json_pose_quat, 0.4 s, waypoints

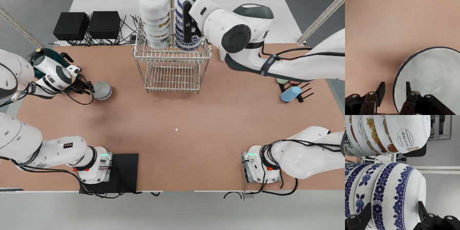R 573 -78 551, 91 20 -35, 34 8 94, 77. L 466 640 66, 6 -16 -99, 35 -92 17, 39. Camera -55 18 936, 36 1 -93, -1 -100 -2
{"right": {"position": [0.573, -0.078, 0.551], "rotation": [0.357, 0.515, 0.641, 0.443], "gripper": 0.077}, "left": {"position": [0.466, 0.640, 0.066], "rotation": [0.083, 0.980, 0.180, 0.017], "gripper": 0.039}}

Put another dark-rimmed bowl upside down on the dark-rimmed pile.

{"right": {"position": [0.570, -0.079, 0.554], "rotation": [0.359, 0.514, 0.640, 0.444], "gripper": 0.038}, "left": {"position": [0.463, 0.639, 0.069], "gripper": 0.040}}
